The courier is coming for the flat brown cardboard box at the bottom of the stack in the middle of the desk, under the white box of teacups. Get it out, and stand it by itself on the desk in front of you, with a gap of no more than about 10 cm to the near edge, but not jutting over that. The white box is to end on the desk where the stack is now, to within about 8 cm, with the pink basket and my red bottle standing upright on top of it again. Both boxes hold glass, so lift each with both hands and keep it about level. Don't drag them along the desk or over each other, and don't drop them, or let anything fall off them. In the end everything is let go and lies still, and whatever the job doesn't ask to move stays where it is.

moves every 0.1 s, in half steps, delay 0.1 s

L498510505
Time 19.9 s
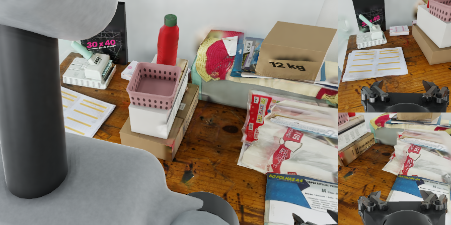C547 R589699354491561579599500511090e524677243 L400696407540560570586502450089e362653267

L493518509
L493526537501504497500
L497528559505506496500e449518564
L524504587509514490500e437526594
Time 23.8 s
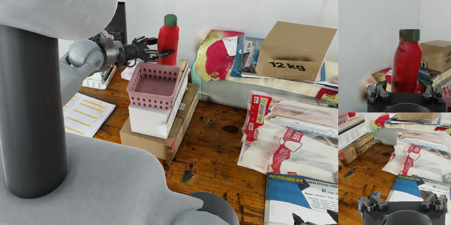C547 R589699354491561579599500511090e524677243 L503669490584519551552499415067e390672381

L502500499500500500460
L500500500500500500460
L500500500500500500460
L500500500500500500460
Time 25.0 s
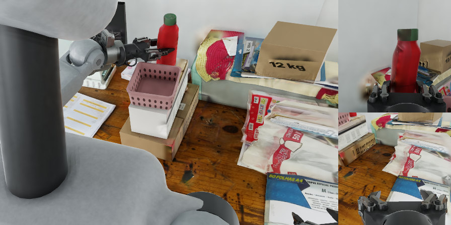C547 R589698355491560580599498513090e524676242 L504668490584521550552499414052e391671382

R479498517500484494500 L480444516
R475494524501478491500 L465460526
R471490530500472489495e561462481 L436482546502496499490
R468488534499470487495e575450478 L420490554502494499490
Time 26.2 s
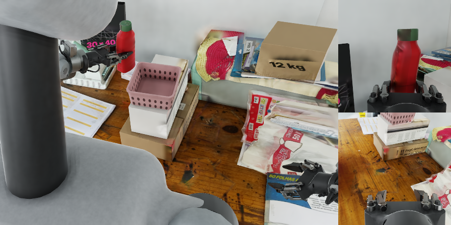C547 R569688375455568558567483572063e571650247 L464689508574520564566500424052e379671377

R475468546486472490492 L492618490
R478468545488480492500 L495606493
R483468539490488495500 L499576498e536514499
R485470534491494499500e540424549 L501556502e534510504
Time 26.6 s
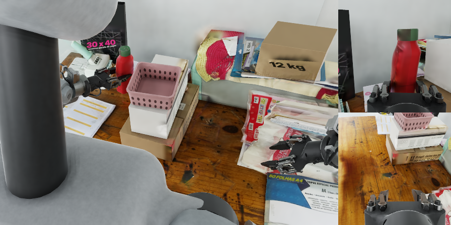C547 R564681384449574544553486584055e588632260 L462713505573521565567500425052e384675374

R491478527496498500500 L500526506
R494486517495500498500 L498514507
R494488513 L500502506
R493490511496502501500 L504504505
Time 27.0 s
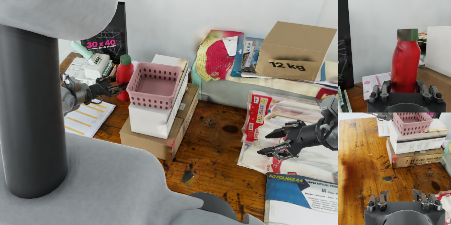C547 R562676389449576541552489585054e593622266 L462720506573521565567499426052e388676375

R496496506 L503502503
hold
hold
hold
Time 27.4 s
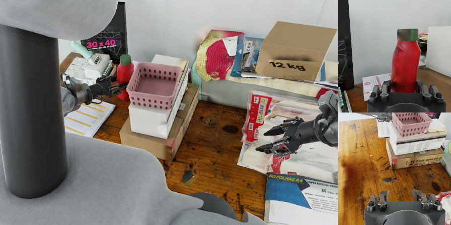C547 R561676390448576540552491585054e594620268 L462720506573520566567500426052e389676375

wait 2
L501500497500500500534
L501500497500500500534
L502500499500500500530
L500502500500500500512
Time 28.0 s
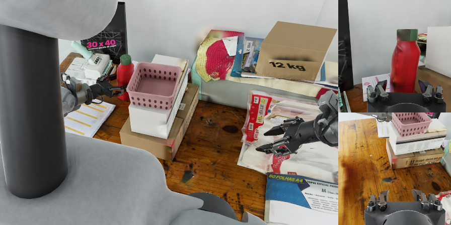C547 R561676390448576540552491585054e594620268 L463720506573520565567500426078e389676375

hold
hold
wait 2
R496496506 L493496494
R492492512499500498500 L488496490
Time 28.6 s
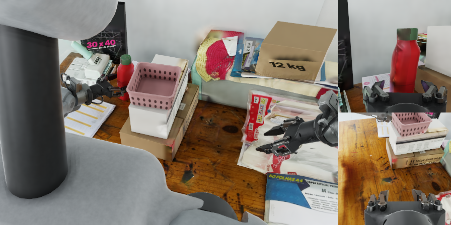C547 R561676390448576540553491585054e594619268 L463720506573520565567499425084e388676375

R481484522499502496500 L472492476
R472478532498502494500 L460488468
R457470544495498493500 L460478455
R450464553494498489500 L463470448
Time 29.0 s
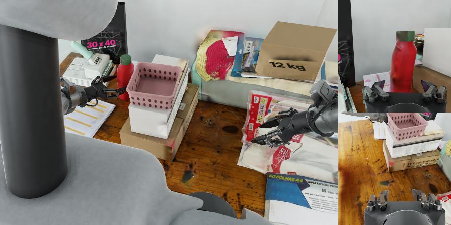C547 R557672396451577541555491583054e596612274 L457719501573520565567499426084e382678369

R441466563492494486492 L477460445506504504500
R432472569490490485492 L487456449507508508500
R431486582488486481485 L501454459515518516493
R430498593488482481489 L508458465520526524493
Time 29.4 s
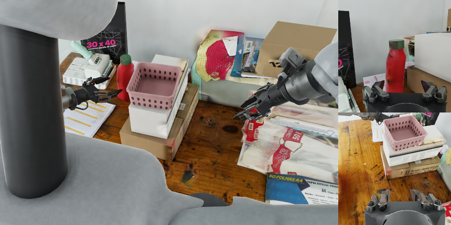C547 R546665409455582536552492585047e597591293 L453712490575521563564505423084e371677361

R433520598490480485483 L516460468525534531479
R436534601492480486488 L519458471528540534483
R441552597493482488486 L521456477531542537470
R443558599494482489492 L522458479532542539478
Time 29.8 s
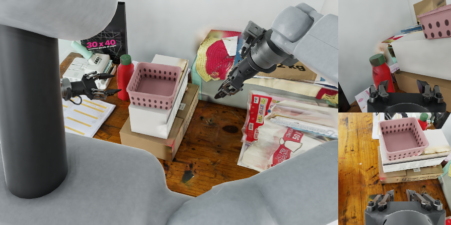C547 R534668429460588526541492591029e588576323 L457705484583529547539531413061e364670366

R450564594493484494492 L528456477532542539470e495462543
R452564589497486497500 L528456479531540537480e502464544
R459562578497490499500 L532452482527536532479
R464558569498490501500 L530452484524532529488
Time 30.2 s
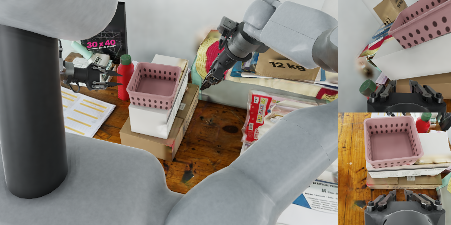C547 R526679447461590520532493594020e576579347 L462697478585544530501555417028e363663374

R471546558499492503500 L529454487517524521493
R475538548 L530458489512516515500
R480526531501496502500 L522470491507508508500
R482518520 L519478493
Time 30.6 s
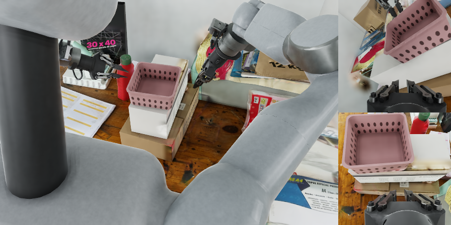C547 R521687458460590518528493596020e568586359 L468689476582552523481563425019e364658380

R490510508 L507490497
R494504502 L504496499
R496500500
hold
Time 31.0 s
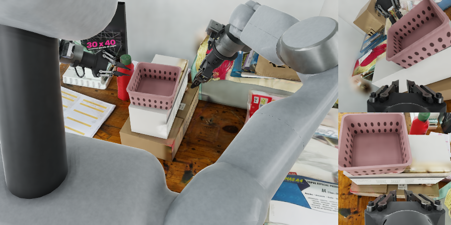C547 R520689460460590518528493596020e566588361 L470687475582553522480563425019e365657381

hold
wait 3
R494504502 L504504499
R491506504 L509506496
R479518508 L523518493
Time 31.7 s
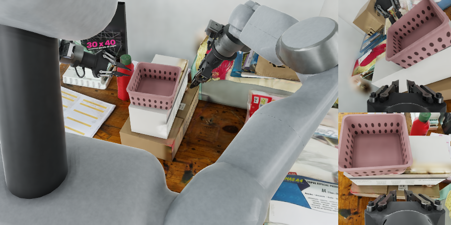C547 R519689460459589518527493596020e566588362 L470687475582553523480563425019e365658381

R470526511 L531528491
R465536509 L534538487500502500500
R465536509498502501500 L529538491
R474528505 L521528494
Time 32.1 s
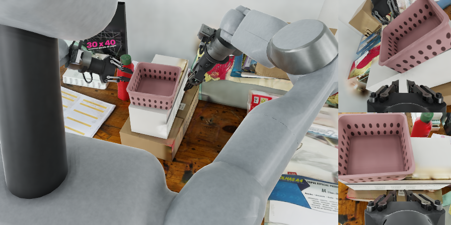C547 R514695462459590518527493596020e563591364 L476693473582553522479564426019e368660381

R482516505 L513518495
R482506505 L514506497
R477500507 L521504492497502499500
R461492504501498504500 L530496484499504496500
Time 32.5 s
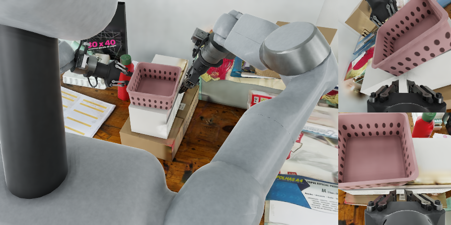C547 R510698463459590518528494596020e561593367 L480696472582553522479563426019e370661381

R449488502501494504500 L538488481500506496500
R436480505504492505500 L548480475502506493500
R423472506505492507500 L559472469501508491500
R427462506504492509500 L556460472503508490500
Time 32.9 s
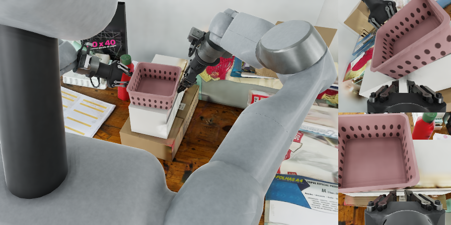C547 R509698463461590518528493596020e560593367 L481696472581554522479563425019e371662382

R429452505504492511500 L552450474503510490500
R431434505505492513500e499488498 L551434472503510490500
R432418507505492513500e502482495 L550418473502510489500
R436416501505492513500 L551416466504510488500e512504504
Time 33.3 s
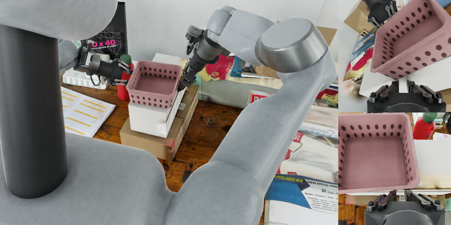C547 R509695463463591517528493596019e560591367 L482693472581555522478562425019e371661382

R438422494507492512500 L551424459504510488500e509506501
R451432472507492512500 L559436437502510489500
R460438455505492513500 L565442418502510489500
R473434435505492513500 L574440397502510489500
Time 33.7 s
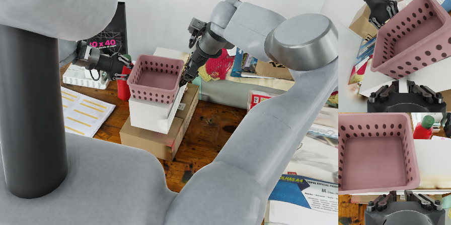C547 R511688459463591518528492596019e565587362 L483686468581555523479563425019e370661381

R489432425504492511500 L581436386502510489500
R503434413504494511500 L594438375502512489500
R513438410504494511500 L596440369503512490500
R520452405504494511500 L598452364503512490500
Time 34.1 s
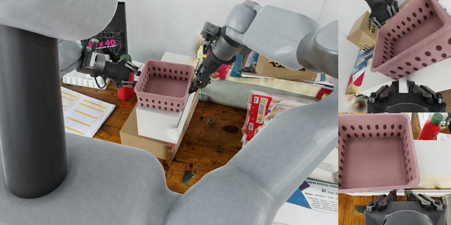C547 R519682443462591518527493596019e576582348 L491680453581554524480563425019e368664377

R526462405505494509500 L599460362503512490500e532538482
R523480402505494509500 L593478362501510491500e534544476
R519492403504494511500e556526395 L587490362500510489500
R509514405504494511500e549538402 L576510367500510489500
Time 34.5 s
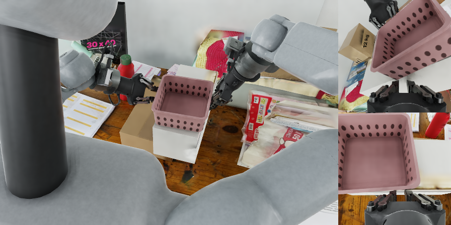C547 R531682424463591518527492596019e588581329 L503679433581554524480563425019e371669373

R501528408504494511500 L566524370501510491500
R489544414504494511500 L555542379499508492500
R481558422504494509500 L547552386498508490500
R468566439504494509500 L538560404498508490500
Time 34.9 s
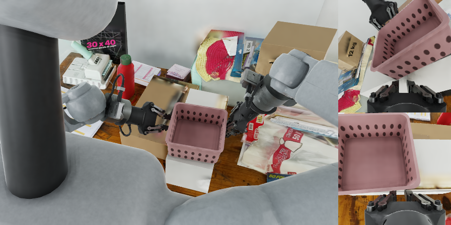C547 R539693406462591518527492596019e595589313 L511690415581553525481564426019e372675365

R463570452502494512500 L535562418499510492500e507532440
R458560473502494512500 L533552440497510493500e511528451
R453550484502494510500 L532544456496508491500
R452528499504492509500 L531522469500506489500
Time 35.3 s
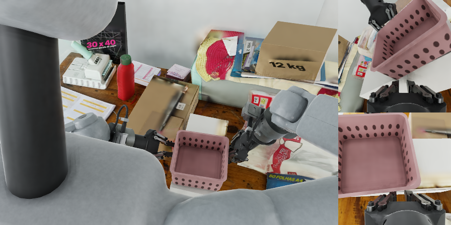C547 R540710398462591518527492596019e597594309 L512707406581553524480563425019e371680355

R451516501504492511500e498516518 L531510469498508490500
R453504505504494511500e499514513 L532496471498508490500
R454494509504494511500 L533488475500506489500
R453488511506494511500 L533482475500506489500
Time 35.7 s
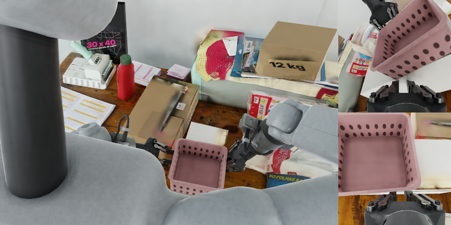C547 R540718397462591517527493596019e597597312 L512715405581554524480563425019e371681352

R453486511506492511500 L532482473500508489500
R458486507504494509500 L526486473498508490500
R464488501501494508500 L522494473497506493500
R478494500501496508500 L510500481499506496500
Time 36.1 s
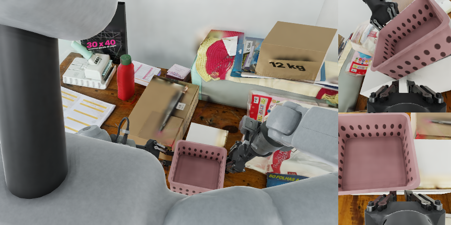C547 R540720397461591517527493596019e597598313 L512717406581553524481564425019e371681352

R494498496500498506500 L500506489497504499500
R509500495501502504500 L492504495
R521502492 L483504500499502498500
R527502492 L475504503
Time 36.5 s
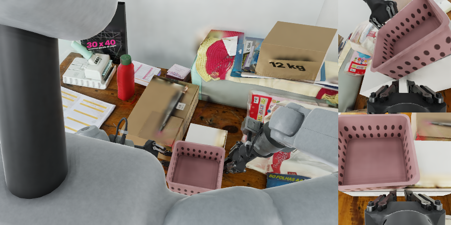C547 R540719397459589518526493596019e597598312 L511717406582553523480563425019e369681351

R531502492 L473504508
R519500495 L484500508
R509502496 L493500505
R502502499
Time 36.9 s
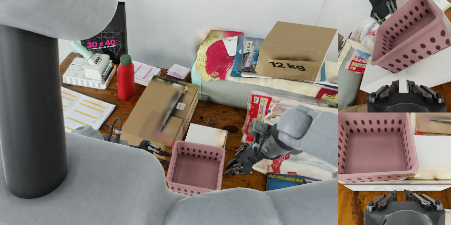C547 R544720396459589518526493596019e598599309 L507718406582553523480563425019e366679351

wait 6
R505496507 L495496508
R508492516 L488490519
R517480539 L474484549501500502500
R523468560 L462478570501498504500
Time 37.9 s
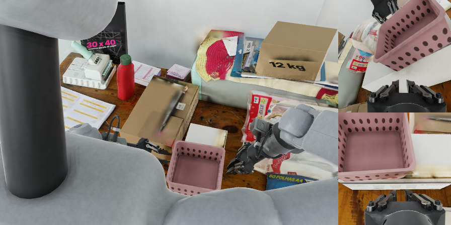C547 R545719397458589518527494596019e597598311 L506717409582552522480563425019e365678352

R528456592501500497500 L439478604500494511500
R527450612499502496500 L428480619499494513500
R511450635500504494500 L415482641501490519500
R494456643499504492500 L410492641498488524500
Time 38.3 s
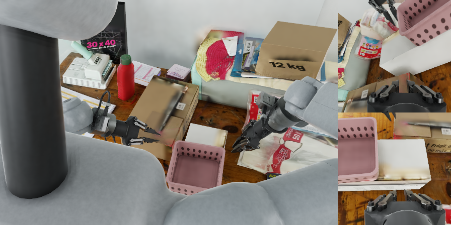C547 R551711415460590518529494596019e593595324 L494713428577559523477561424019e363673360

R458480638497504493500 L411496643497488527500e516474560
R431502633497504493500 L412498645497486527500e526474563
R411532609496502495500 L419504642498488522500
R406546591496502495500e427548600 L426508637497490520500
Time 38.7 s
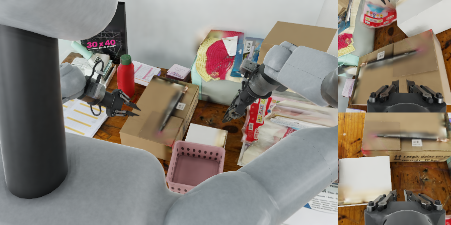C547 R544708441465592518533495594019e582595346 L476713455564572528472555421019e366667372

R420552567e440550574 L441520614497492516500
R430546552 L459522595499494509500
R459534533 L473524559498496505500
R472522521 L483518539
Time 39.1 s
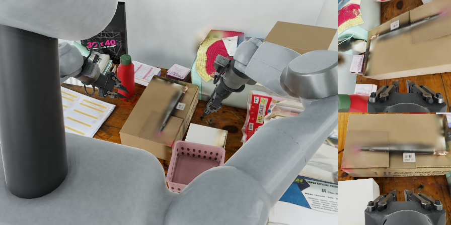C547 R531717454467593517534495594019e571603360 L465715477556577530471552419019e372662382

R487508511 L496508517
R491502505 L500504504
R496498501
R496498501
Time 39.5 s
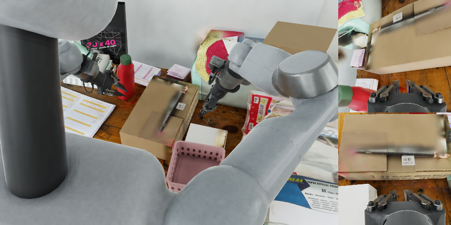C547 R528719456467593517534495594019e568605363 L464717480555578530472551419019e374662384

R496498501
R496498501
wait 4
R491506504 L509508496
R483512506 L517514494
R468530510 L532530488
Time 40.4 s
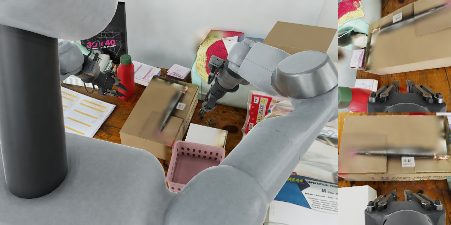C547 R527719456466593517534496594019e568606363 L465717480555578530471551419019e375662384

R461544515 L537546484
R463542510 L532544483
R471530507 L521530488
R476512509 L518512491
